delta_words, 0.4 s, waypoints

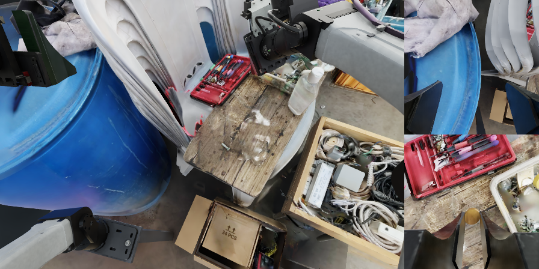R 105 438 415, -32 74 58, 87 -1 49, 20. L -313 254 282, 16 57 80, 98 0 -19, 87. Camera 558, -9 89 44, 99 10 0

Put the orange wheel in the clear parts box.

R right 58 down 2 away 65 tipaway 5 cw 16 tipleft 2 close 20 L right 0 tipaway 0
